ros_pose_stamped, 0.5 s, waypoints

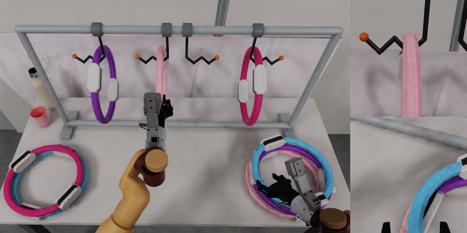R 409 -301 135, 76 33 -56, 38 -93 -2, 55. L 612 44 324, 100 -5 -9, -5 -100 0, 22. Camera 1 1 1008, 62 -1 -79, -2 -100 -1
right_pose: {position: {x: 0.4088, y: -0.3008, z: 0.1354}, orientation: {x: -0.868, y: -0.164, z: -0.458, w: 0.101}}
right_gripper: {position: 0.0554}
left_pose: {position: {x: 0.6120, y: 0.0441, z: 0.3241}, orientation: {x: 0.736, y: -0.016, z: 0.676, w: 0.017}}
left_gripper: {position: 0.0219}

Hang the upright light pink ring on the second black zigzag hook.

right_pose: {position: {x: 0.4170, y: -0.2984, z: 0.0999}, orientation: {x: -0.873, y: -0.181, z: -0.443, w: 0.091}}
right_gripper: {position: 0.0559}
left_pose: {position: {x: 0.6121, y: 0.0446, z: 0.3231}, orientation: {x: 0.736, y: -0.016, z: 0.676, w: 0.015}}
left_gripper: {position: 0.0364}
